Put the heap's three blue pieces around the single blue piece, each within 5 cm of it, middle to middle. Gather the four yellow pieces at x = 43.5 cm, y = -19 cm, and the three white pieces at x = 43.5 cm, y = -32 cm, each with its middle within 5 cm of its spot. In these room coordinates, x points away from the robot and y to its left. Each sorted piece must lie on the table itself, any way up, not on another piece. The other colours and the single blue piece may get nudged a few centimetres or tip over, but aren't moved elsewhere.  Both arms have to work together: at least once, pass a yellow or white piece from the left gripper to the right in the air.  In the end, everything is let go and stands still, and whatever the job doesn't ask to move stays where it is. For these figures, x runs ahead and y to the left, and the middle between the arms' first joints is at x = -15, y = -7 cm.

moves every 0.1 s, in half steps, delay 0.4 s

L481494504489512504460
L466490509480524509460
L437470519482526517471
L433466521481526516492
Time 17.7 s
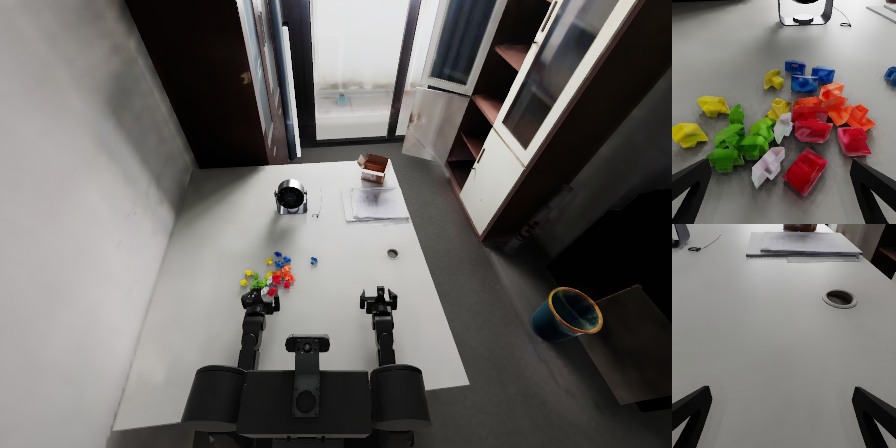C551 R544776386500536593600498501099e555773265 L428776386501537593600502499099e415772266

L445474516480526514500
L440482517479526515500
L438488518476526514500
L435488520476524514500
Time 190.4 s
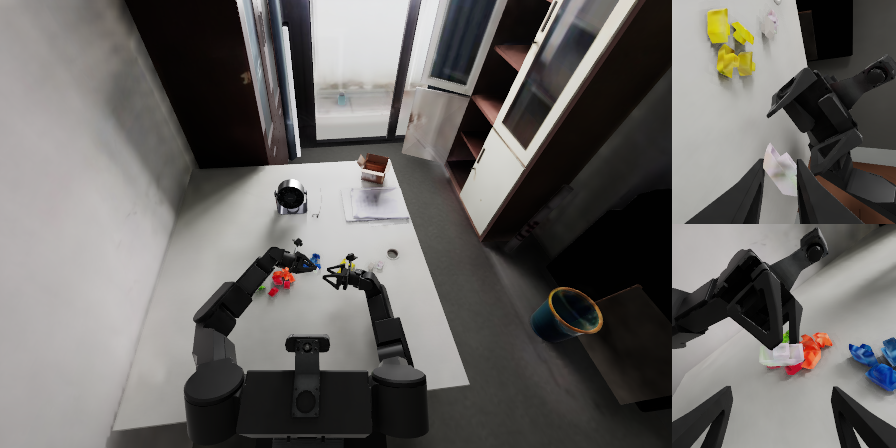C551 R491761397403505523522554581070e560761316 L481760402592537489534409477023e396730341

hold
R484500505
R470500508
R474496506
R478498506
R482504506
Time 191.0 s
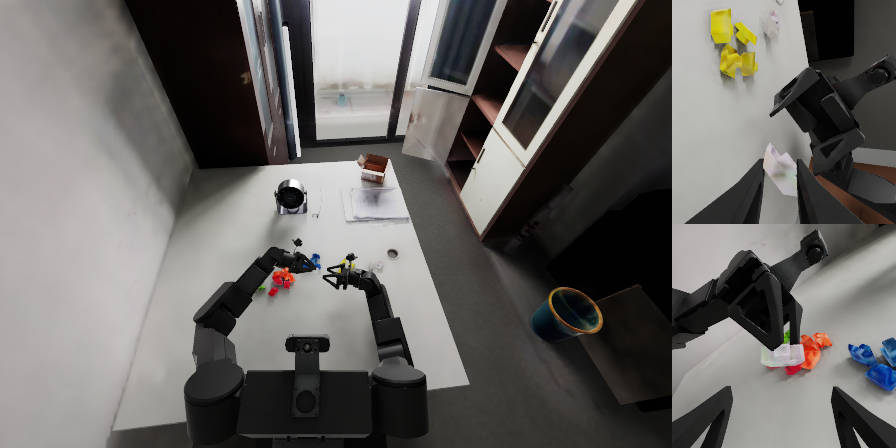C551 R490761398403506524523554581070e560761316 L481761402592538489535409478023e396730341

R480502505
R480500502
R488500503
R488502503
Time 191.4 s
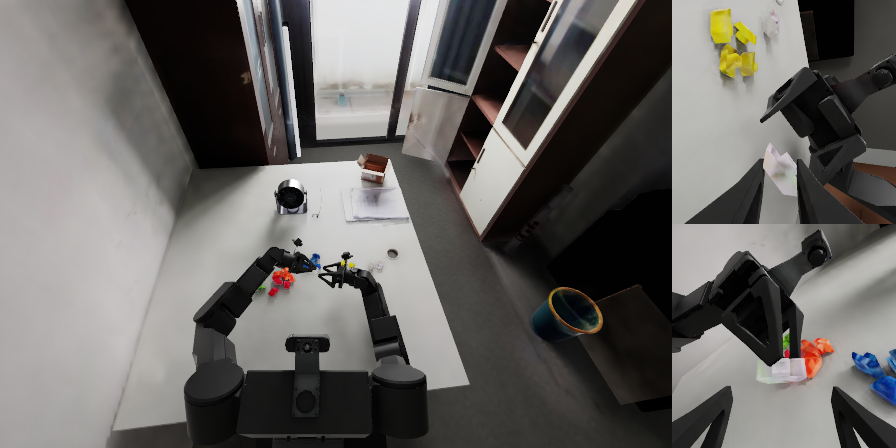C551 R486761399403505524523554581070e557761318 L481761402592538489535409478023e396730341

R485502502
R485502502
R488502500
R493502500
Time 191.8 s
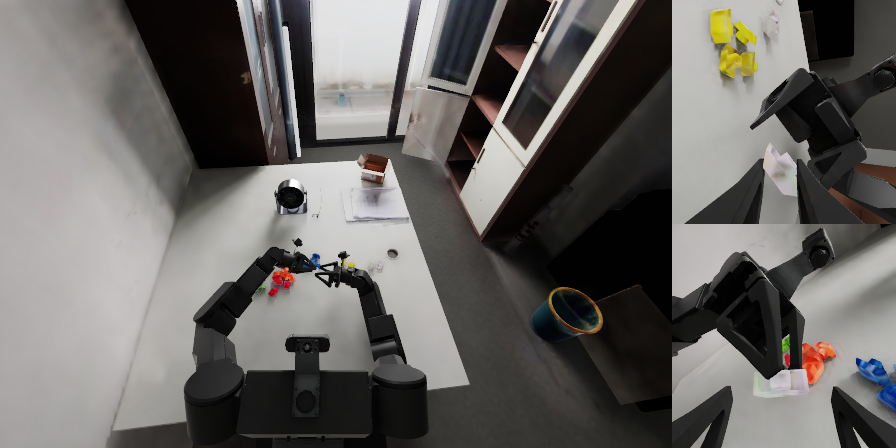C551 R483761400403505524523554581070e555761319 L481761402592538489535409478023e396730341

hold
hold
R497500499501500502463
R497500499501500502463
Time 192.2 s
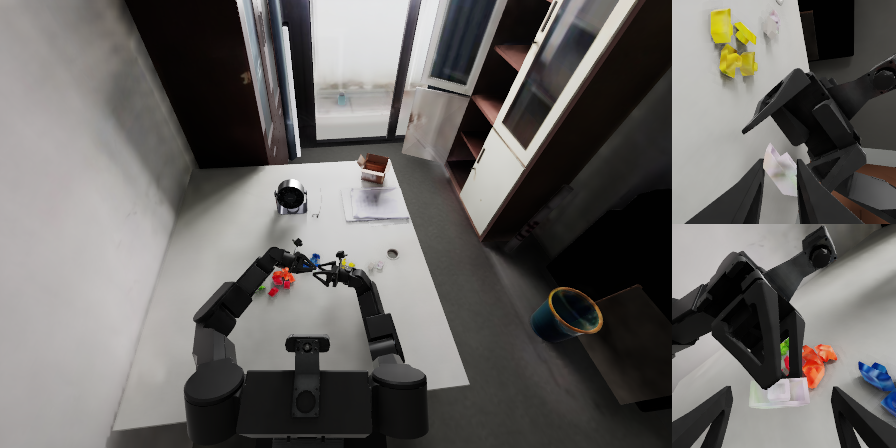C551 R481761401403505524523554581070e553761320 L481761402592538489535409478023e396730341

R499502498500500500476
hold
hold
hold
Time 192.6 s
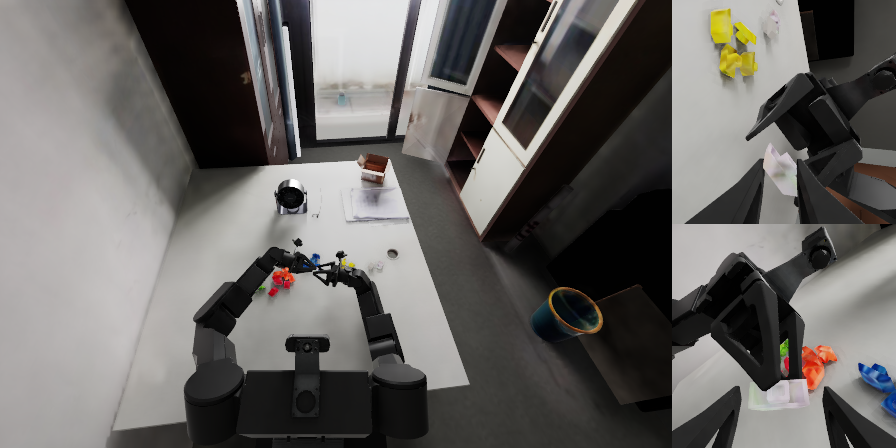C551 R480761401403504524523554581048e553761320 L481761402592538489535409478023e396730341

R502502499500500500506
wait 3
L500500500500500500514
L500500500500500500511
L500498500500500500507
hold
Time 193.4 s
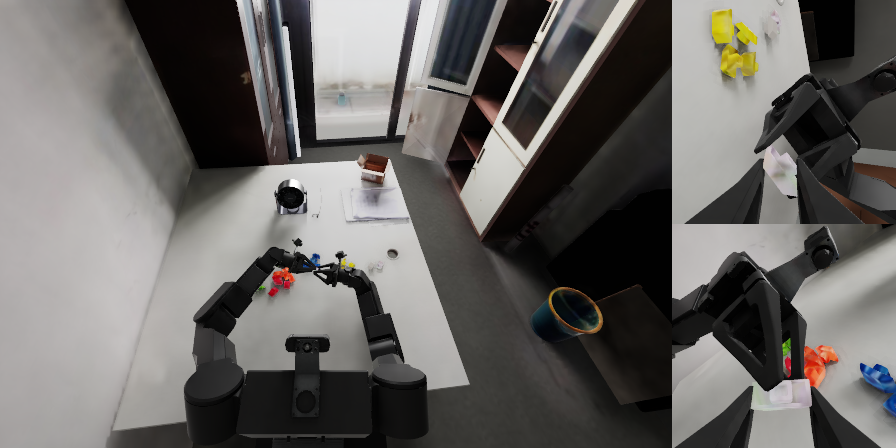C551 R480761401403504524523554581038e553761320 L481761402592538489535409478023e396730341

hold
hold
R520500495 L480492502
R539498491 L461484504
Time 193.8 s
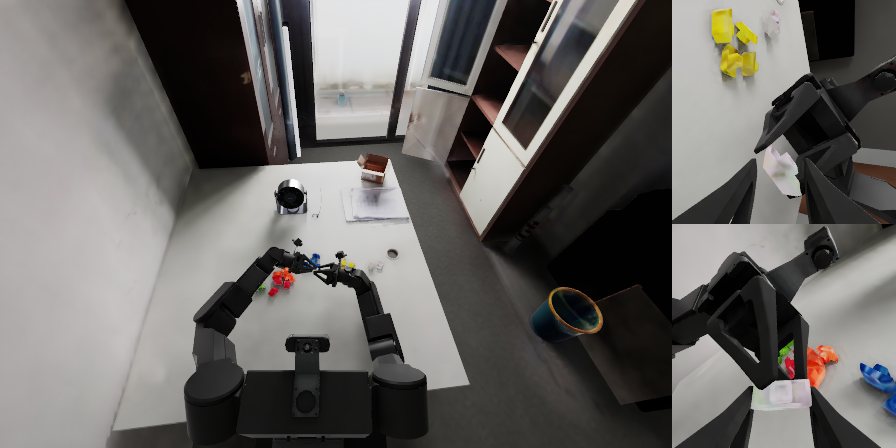C551 R480761401403504524523554581038e553761319 L481761402592538489535409478033e395730341

R553500492495506491500 L437480507506496510524
R568510493493512481500 L410478509510492522524
R554502489498510485500 L420478505512494521514
R548498495497510483500 L431478501515498521500
R548502499494512478500 L434492490514498529500
R550502498498512480500 L439492487512498525500
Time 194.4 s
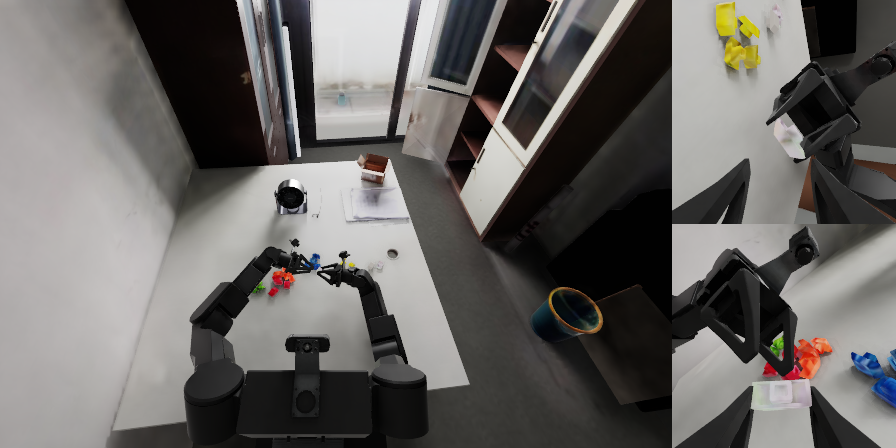C551 R486762400404510525527556579038e557761318 L475760401590541489538410478049e392729340

R552504502498512480500 L426492488514496524500
R553512504493512476500 L423496487514496529500
R549508504495512480500 L433496484512498525500
R551508505495512480500 L432494487514498524500e457474467
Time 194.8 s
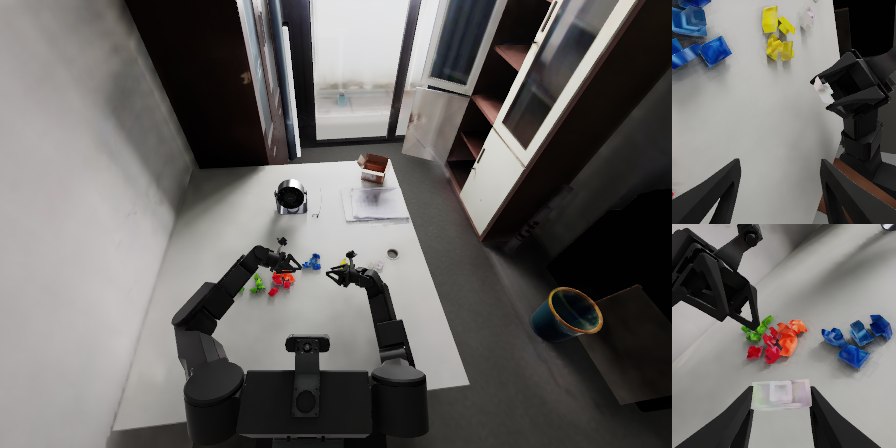C551 R495763400408524532540554574038e563761313 L462759400583556495553419473056e382723336

R553510504492512479500 L427496487514496529500
R549508504495512480500 L434494486511496523500
R550508506495512480500 L429498481511496523500
R551510505494512478500 L426502481513496527500
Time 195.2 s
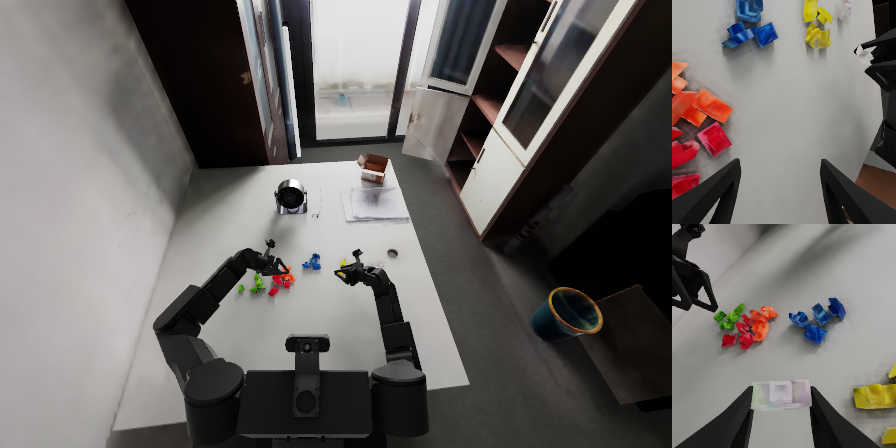C551 R504765402416539538554550568038e568761311 L448761398572570502567432469056e373718330

R550508506495512480500 L432502479510498524500
R549504508495512480500 L430504479510496524500
R551504512494512478500 L428508480512496528500
R547500509495510480500 L433504477510496524500
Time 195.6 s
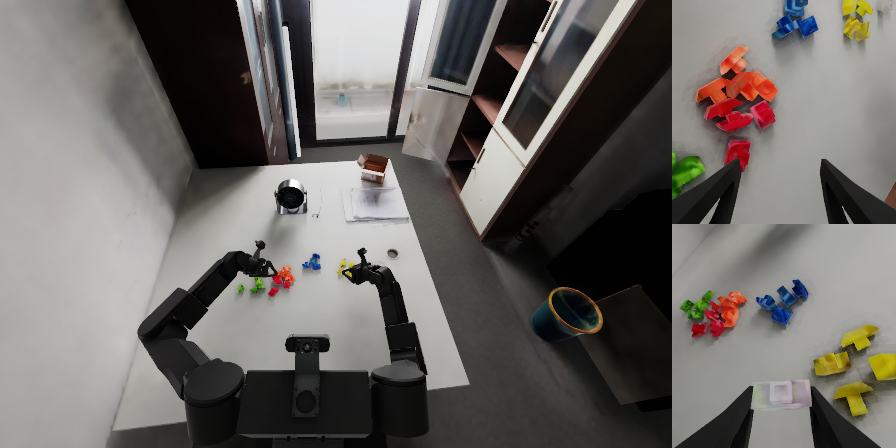C551 R513768404427553542567544560038e571759311 L436761396559580511578448466056e366713324

R550494515497512479500 L430506476508496525500e472484461
R550494517497512476500 L428508475510496529500e474486460
R543494514497510479500 L437506476509496523500
R543496514495510480500 L432502482511496523500
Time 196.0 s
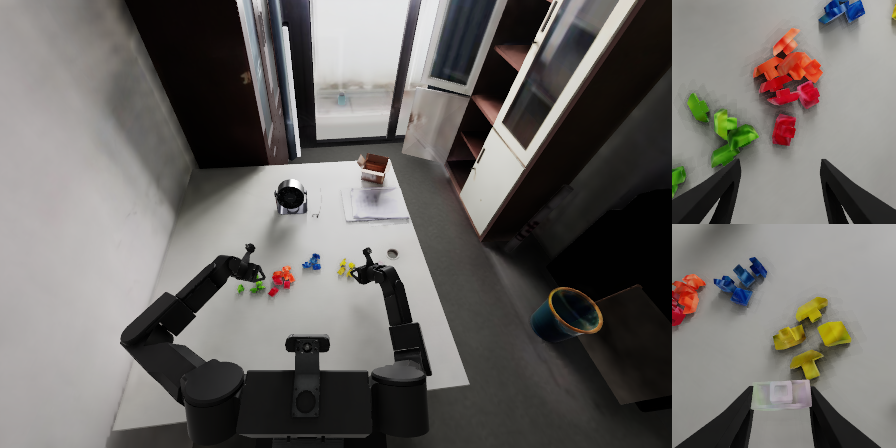C551 R523772405440566544578537551038e574758310 L422762393543588519587465465056e360709318

R549500516496512477500e531472517 L425508483513494527500
R545498513497510479500e533470517 L433516477507496524500
R552510514494510474500 L455540487503498517500
R554520517493514472500 L474558506504498511500
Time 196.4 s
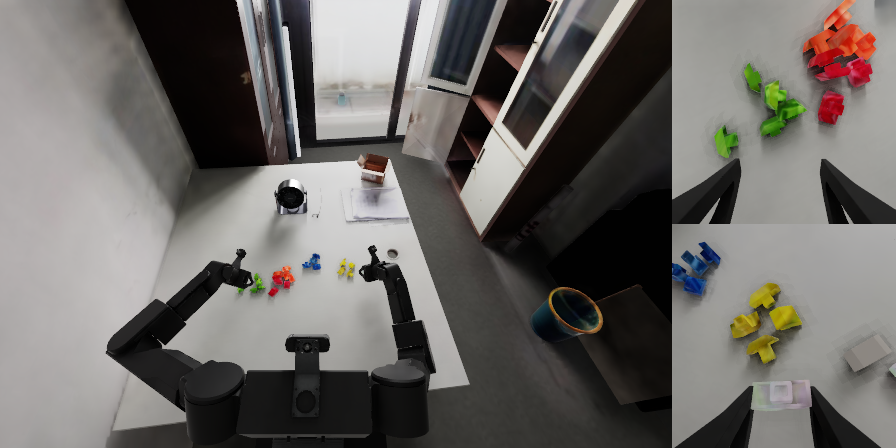C551 R533773407455577545587526542038e577755312 L410764390527593526592483466056e356706312

R533514513494510482500 L483552503500498507500
R525530511494508485500 L491530501
R524548516493510481500e500486521 L495504503
R510552513493508488500e499488519 L493500504
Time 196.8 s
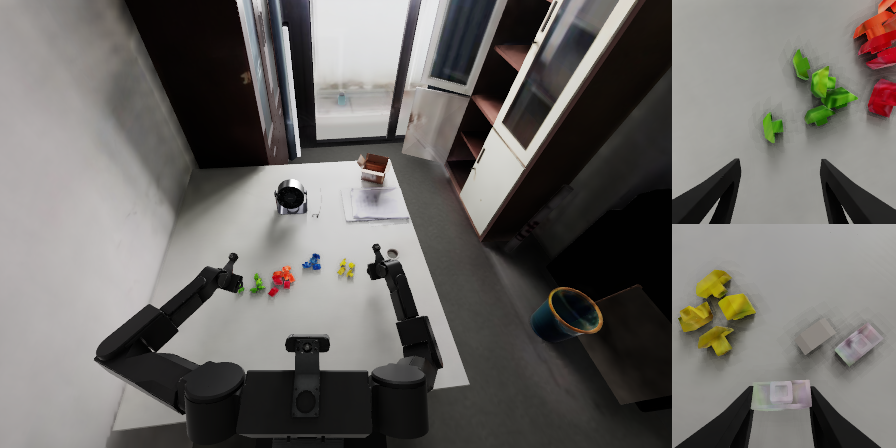C551 R542775409473585546594512533038e582751314 L399768389513593534595499468056e354704308

R502542508497502495500 L492500502
R506520506 L495500503
R505508504 L497500502
L497500502
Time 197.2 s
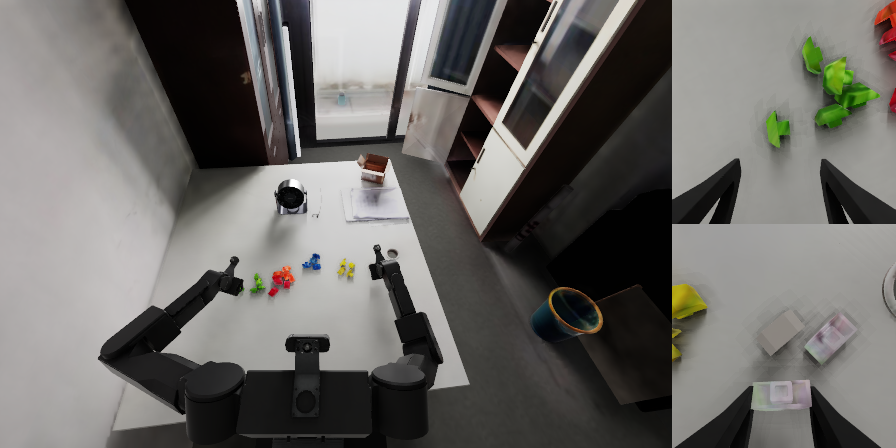C551 R546783411486589543596502526038e581750317 L398773388511594533595500468056e354706309

hold
R502498503499500498514
R501498502499500498514
R500496504502498499510
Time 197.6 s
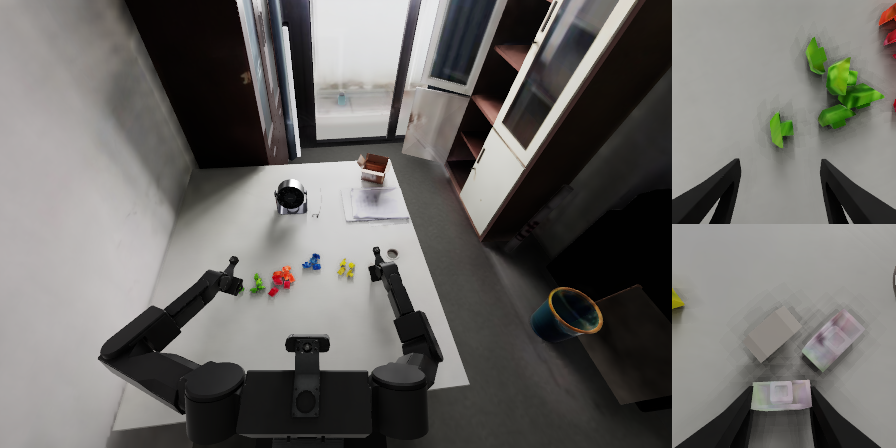C551 R547787412488590543597501525038e581749318 L398773389510594533595500469056e354706309

R502494503
hold
hold
R499484503
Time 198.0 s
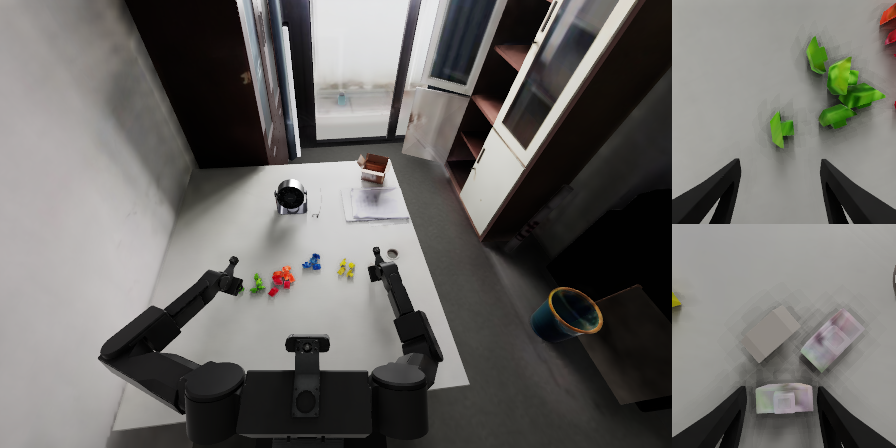C551 R548787412488590542597501525050e581749318 L398773389510594533595500469056e354706309

R501470506
R503460501
R506458494
R506464490
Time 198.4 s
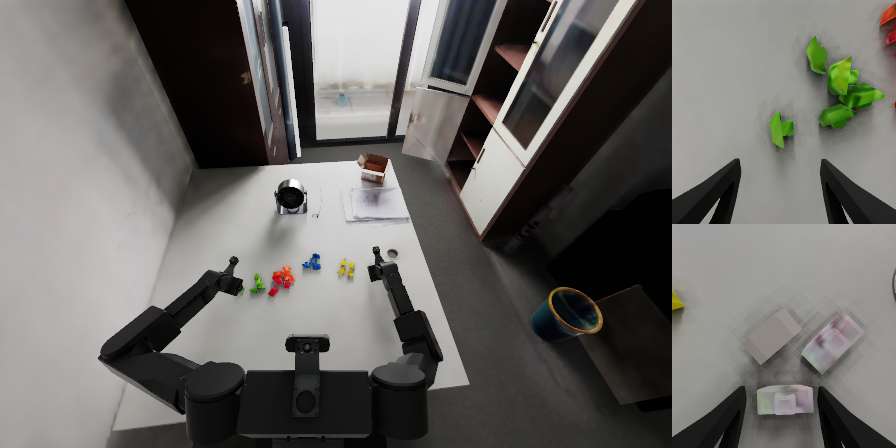C551 R547787412488590542597500526050e581749318 L398774389510594533595500469056e354706309

R506472490
R506478490e523486496
R506484490e524482497
R511484491
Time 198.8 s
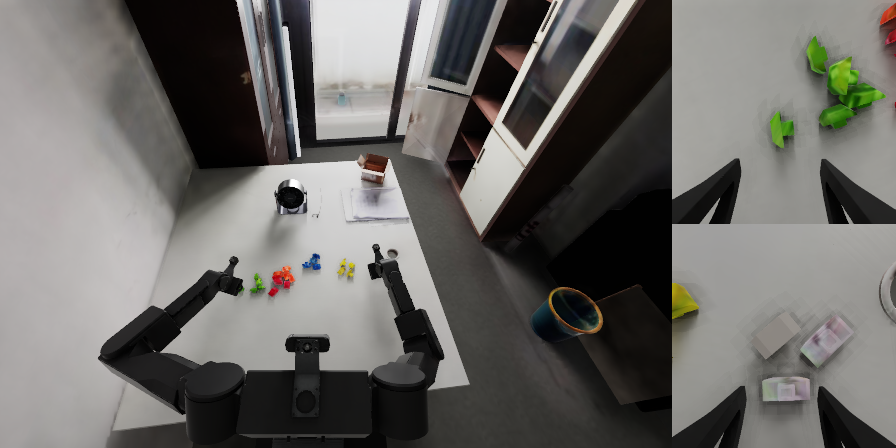C551 R547781412489590542596499527050e582748319 L398774389510594533595501469056e354706309

R501480495
R497478495
R502484496
R503488498e517484502
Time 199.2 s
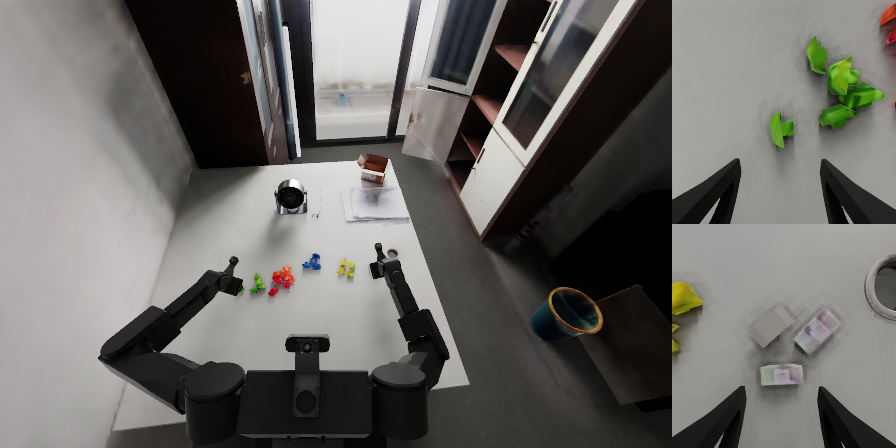C551 R549778410489590542597500525050e585746318 L398774389510594533595501469056e354706309

R503494498e515486503
R507494500
R500496500
R500496500
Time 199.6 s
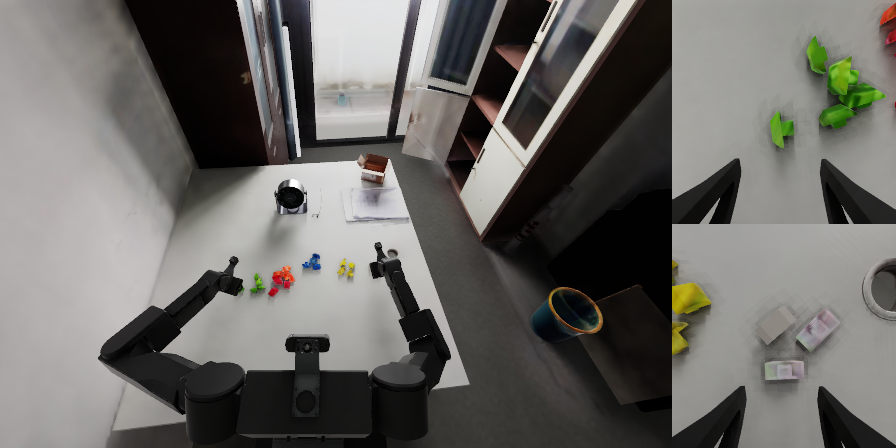C551 R548776409488590542597500526050e586745318 L398774389510594533595501469056e354706309

hold
hold
hold
hold
L501510502500492500491
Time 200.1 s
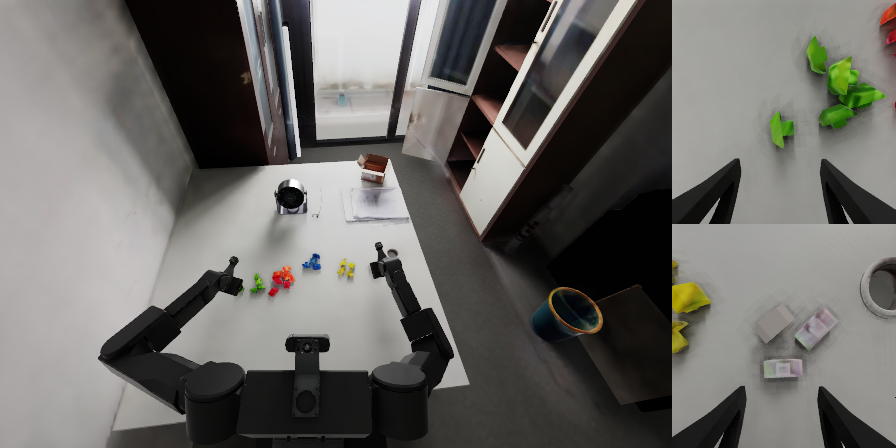C551 R549775409489590542597500526050e588744318 L398774389510594533595501469056e354706309

L503518505500486500491
L514526504499486498495
L519534501496486498500
L514540501497492499500
L510540506
L505540501
